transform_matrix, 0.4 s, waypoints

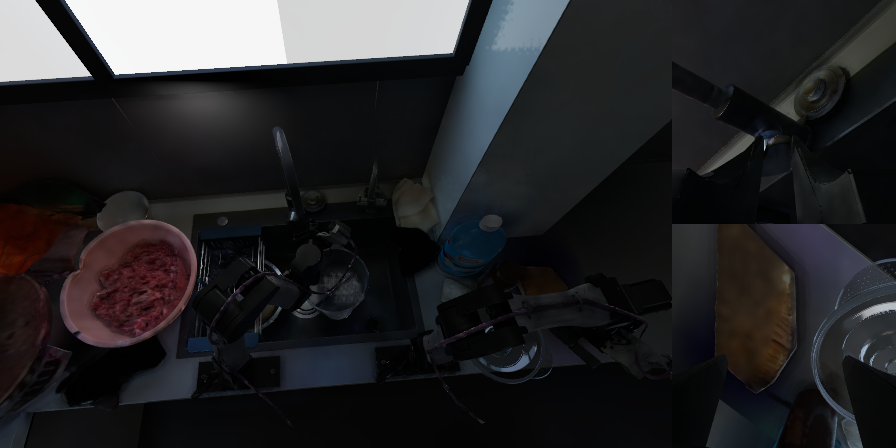R 30 -576 153, -17 -42 -89, -52 80 -28, 87. L 379 25 105, 98 -17 -8, -18 -69 -71, 21. Camera -99 -26 977, 47 -2 -88, -8 -100 -2
right matrix: -0.835 -0.524 -0.168 0.030 -0.420 0.804 -0.422 -0.576 0.356 -0.282 -0.891 0.153; gripper: 0.087
left matrix: -0.069 -0.178 0.982 0.379 -0.706 -0.687 -0.174 0.025 0.705 -0.705 -0.078 0.105; gripper: 0.021

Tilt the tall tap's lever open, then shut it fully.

right matrix: -0.835 -0.524 -0.168 0.030 -0.419 0.803 -0.424 -0.576 0.357 -0.283 -0.890 0.153
left matrix: -0.054 -0.171 0.984 0.377 -0.709 -0.687 -0.159 0.030 0.703 -0.706 -0.084 0.104; gripper: 0.009
